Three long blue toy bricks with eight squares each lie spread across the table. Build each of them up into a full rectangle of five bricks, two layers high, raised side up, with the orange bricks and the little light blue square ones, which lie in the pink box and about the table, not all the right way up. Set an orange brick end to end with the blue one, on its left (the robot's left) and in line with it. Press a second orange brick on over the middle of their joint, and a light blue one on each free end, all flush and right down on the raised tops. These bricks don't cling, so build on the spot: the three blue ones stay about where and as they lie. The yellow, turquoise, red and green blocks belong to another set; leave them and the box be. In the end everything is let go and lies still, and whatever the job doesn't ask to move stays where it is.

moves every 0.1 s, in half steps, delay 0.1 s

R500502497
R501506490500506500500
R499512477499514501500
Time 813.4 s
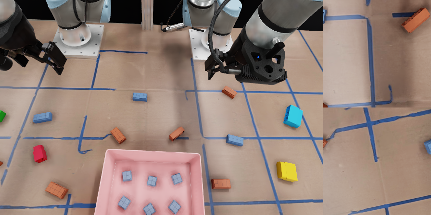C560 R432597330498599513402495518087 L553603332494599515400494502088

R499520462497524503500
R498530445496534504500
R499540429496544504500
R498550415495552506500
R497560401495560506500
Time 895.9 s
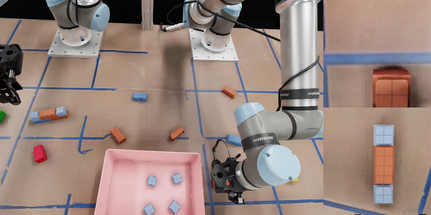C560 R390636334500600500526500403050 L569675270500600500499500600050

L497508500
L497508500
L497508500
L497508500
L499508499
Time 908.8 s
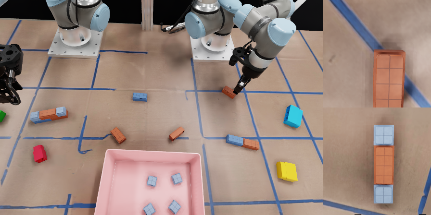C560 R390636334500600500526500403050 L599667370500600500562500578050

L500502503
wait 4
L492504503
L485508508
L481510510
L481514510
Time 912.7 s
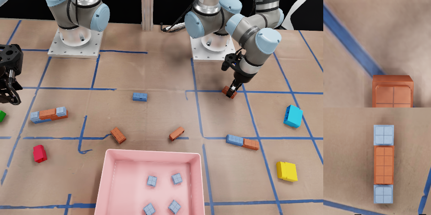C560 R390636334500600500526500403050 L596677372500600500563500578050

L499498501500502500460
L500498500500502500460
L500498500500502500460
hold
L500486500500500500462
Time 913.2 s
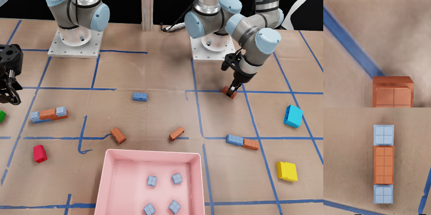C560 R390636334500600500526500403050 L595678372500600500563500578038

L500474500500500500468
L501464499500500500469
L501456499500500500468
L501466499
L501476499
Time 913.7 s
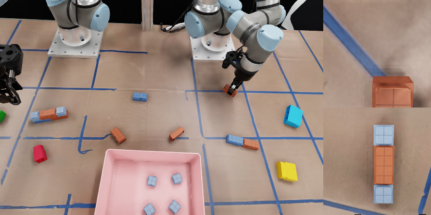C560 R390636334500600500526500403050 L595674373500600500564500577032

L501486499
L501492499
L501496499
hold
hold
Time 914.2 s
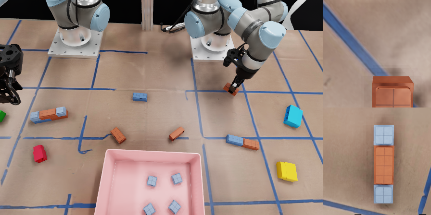C560 R390636334500600500526500403050 L595671373500600501564500577032

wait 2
L505498486500496500490
L513488450500490500490
L524478395500478500490
L529470335500466500490
L530468280500456500490
L522474241500448500490
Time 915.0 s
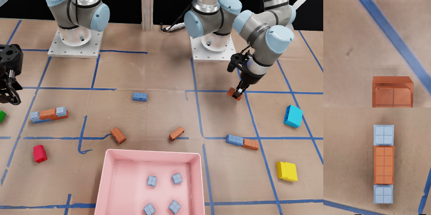C560 R390636334500600500526500403050 L598669362500600500557500582032

L512484291500458500490
L500494283500456500490
L488504291500458500490
L480512303500460500490
L478514336500466500490
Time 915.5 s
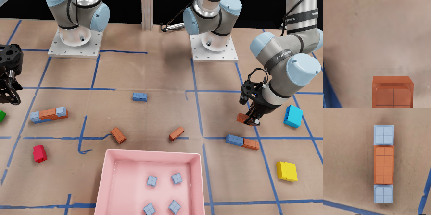C560 R390636334500600500526500403050 L600666328500600500536500593032

L482514388501476501490
L486510434501486501490
L492506466501492501490
L495504485
L495504493
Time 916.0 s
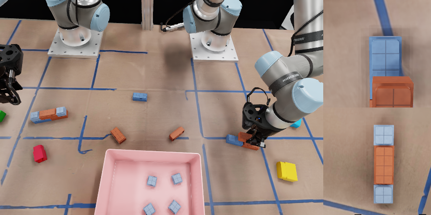C560 R390636334500600500526500403050 L598667311500600500525500597032

L497504497
L497502500
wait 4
L500504503
L500508503
L500510503
L499512501
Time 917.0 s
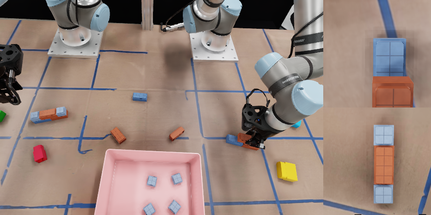C560 R390636334500600500526500403050 L597668310499600500524500597032

L499512501
L499512501
L499510501
L499510501
L500510500
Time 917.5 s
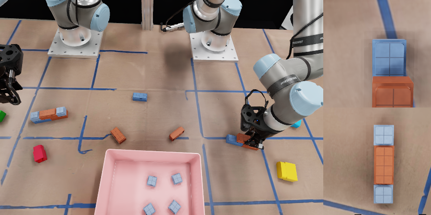C560 R390636334500600500526500403050 L597670311499600500524500597032

L500510500
L500510500
L500510500
L500510500
L500510500
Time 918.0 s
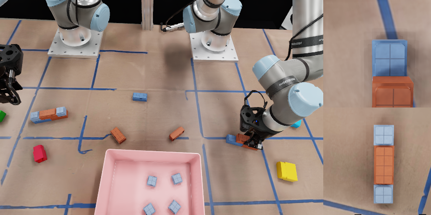C560 R390636334500600500526500403050 L597671311499600500524500597032

L500508500
L501508499
L501508499
L501506499
L501506499
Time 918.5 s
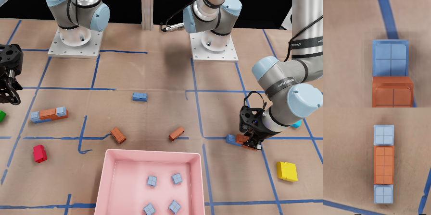C560 R390636334500600500526500403050 L597672311499600500524500597032

L500504500
hold
hold
hold
L501500499500500500518
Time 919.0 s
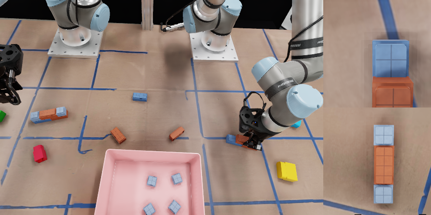C560 R390636334500600500526500403050 L597672311499600500524500597032

L500500500500500500518
L500500500500500500518
L500500500500500500518
L500488500500500500517
L500476500
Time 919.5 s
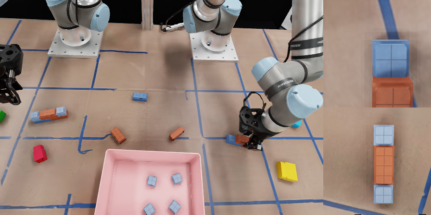C560 R390636334500600500526500403050 L597672311499600500524500597049

L500464500
L501454499
L501448499
L501448499
L500458500
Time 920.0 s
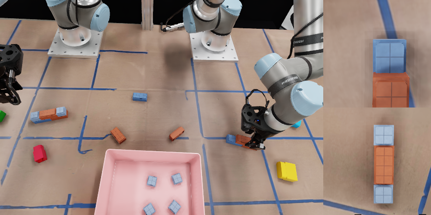C560 R390636334500600500526500403050 L597668311499600501524500597050

L500470500
L500482500
L500490500
L500494500
L500496500
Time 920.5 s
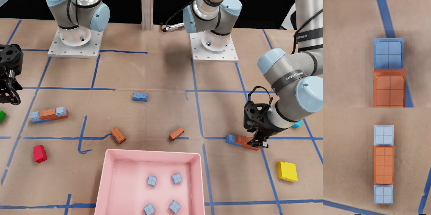C560 R390636334500600500526500403050 L597664311499600501524500597050

hold
hold
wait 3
L498500493
L493494475500504500500
L483486447500508500500
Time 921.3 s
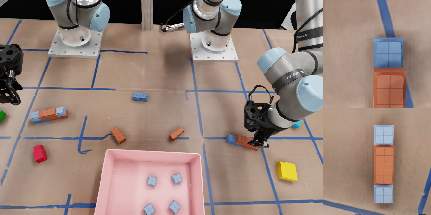C560 R390636334500600500526500403050 L597663310499600500524500597050

L467478414500512500500
L448468381500516500500
L427460354500522500500
L405452333501526499500
L382448320501528499500
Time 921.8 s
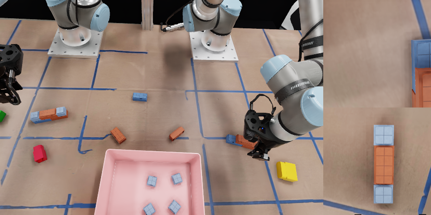C560 R390636334500600500526500403050 L592659296500600500530500595050

L359446315501532499500
L338444318500532500500
L317446329500534500500
L304448344500534500500
L295452366501534501500
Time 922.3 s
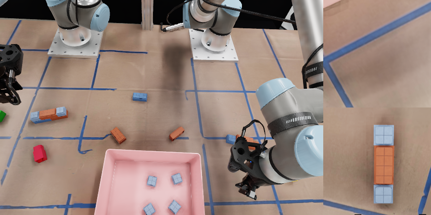C560 R390636334500600500526500403050 L571650269500600500545500589050

L295456390501532501500
L301462414501530501500
L316468435500528500500
L337476454501524499500
L365482471501520499500
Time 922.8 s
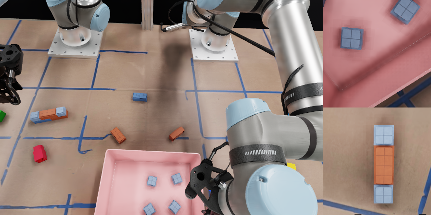C560 R390636334500600500526500403050 L541643252500600500559500581050

L401490482501514499500
L436496491501510499500
L463500496
L482504500
L492504500
